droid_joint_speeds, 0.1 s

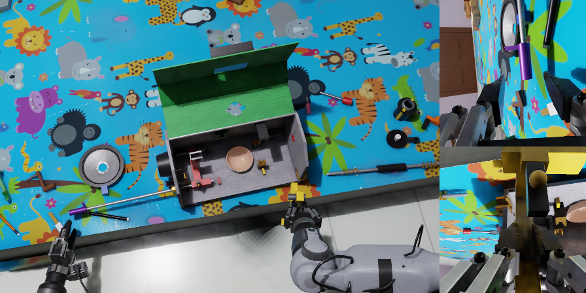R joints -34 43 -56 115 -101 -11 -77, 387 -174 355, 70 -14 -70, 20 98 1, 16. L joints 28 -30 85 -62 0 -9 -59, 433 441 289, 92 -21 -34, -35 -3 -94, 40. Camera 105 84 1605, 35 -6 -93, -17 -99 0

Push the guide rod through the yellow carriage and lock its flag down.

[0.21, 0.10, 0.02, -0.32, 0.14, 0.31, 0.51, 1.00, 0.00, 0.00, 0.00, 0.00, 0.00, 0.00, 0.00, 0.60]
